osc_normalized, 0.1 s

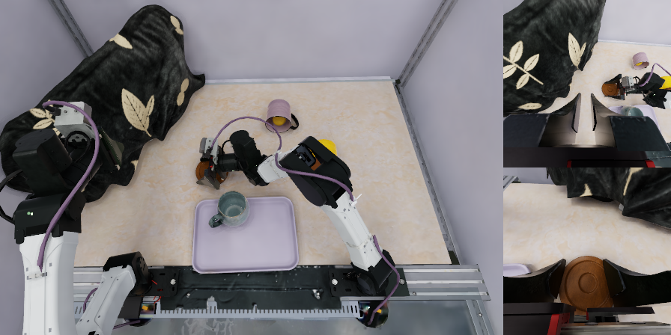R 343 171 27, 5 97 -24, 100 -4 5, 80. L 261 318 299, 93 -5 -37, -2 -100 9, 20. Camera -113 -17 855, 49 2 -87, 0 -100 -2

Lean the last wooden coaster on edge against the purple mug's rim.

[0.002, 0.002, 0.001, -0.004, -0.001, 0.002, -0.83, 0.000, 0.000, 0.000, 0.000, 0.000, 0.000, 0.55]
